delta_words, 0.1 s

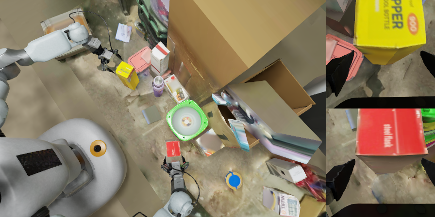R 69 1100 -95, -6 77 63, 100 0 9, 92. L -266 1099 445, 52 81 -28, -48 1 -88, 92. Camera 1361, 1 99 16, 100 -1 0

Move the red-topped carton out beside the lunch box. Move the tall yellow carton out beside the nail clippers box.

R left 1 down 27 away 21 tipaway 0 L right 16 down 26 near 8 tipaway 0
